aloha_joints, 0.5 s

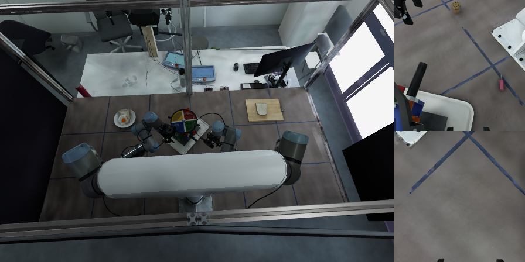R joints 32 -62 119 -107 111 -70, 368 -177 192, 1 1 -100, 70 71 1, 62. L joints -43 -118 -112 -101 -138 47, 391 131 263, -16 -41 -89, -88 48 -6, 35. Camera -192 -6 1651, 42 -3 -91, -7 -100 0
[-0.759, -2.062, -1.951, -1.769, -2.415, 0.823, 0.41, 0.554, -1.081, 2.078, -1.862, 1.941, -1.218, 0.70]

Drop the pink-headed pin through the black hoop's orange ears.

[-0.710, -2.013, -1.907, -1.933, -2.425, 0.762, 0.40, 0.513, -1.165, 2.116, -1.805, 1.917, -1.360, 0.71]
